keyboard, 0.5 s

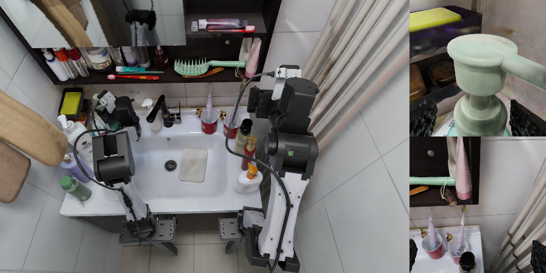R 180 463 429, 6 37 93, 100 0 -7, 94. L -441 752 623, -83 12 54, 53 -5 84, 59. Camera 946, -1 85 53, 100 1 0

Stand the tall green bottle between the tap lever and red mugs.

L> f1
